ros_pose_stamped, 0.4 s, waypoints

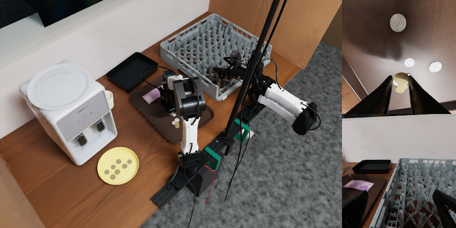R 242 -233 188, 99 11 -8, 11 -99 -2, 93. L 271 85 52, 7 -6 -100, -33 -94 3, 23. Camera -302 672 1134, 42 -42 -80, -70 -71 1
right_pose: {position: {x: 0.2419, y: -0.2334, z: 0.1878}, orientation: {x: -0.735, y: -0.035, z: -0.676, w: 0.043}}
right_gripper: {position: 0.0934}
left_pose: {position: {x: 0.2713, y: 0.0851, z: 0.0517}, orientation: {x: 0.985, y: -0.166, z: 0.038, w: 0.023}}
left_gripper: {position: 0.0229}

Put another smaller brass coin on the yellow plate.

right_pose: {position: {x: 0.2419, y: -0.2331, z: 0.1881}, orientation: {x: -0.734, y: -0.035, z: -0.677, w: 0.043}}
left_pose: {position: {x: 0.2621, y: 0.2383, z: 0.0662}, orientation: {x: 0.956, y: -0.291, z: 0.045, w: -0.015}}
left_gripper: {position: 0.0180}
